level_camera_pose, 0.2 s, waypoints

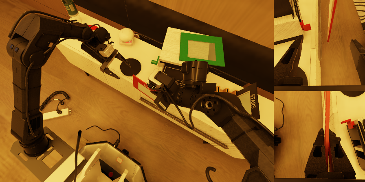R 69 452 185, -49 75 44, 60 -8 80, 4. L -61 485 296, 80 35 -48, -54 9 -84, 68. Camera 919, 0 92 38, 100 0 0
R517613296451575544560492580004 L485621324580535452446509416068

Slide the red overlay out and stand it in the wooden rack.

R526611294453575546565494576000 L487625328579540454448507415072
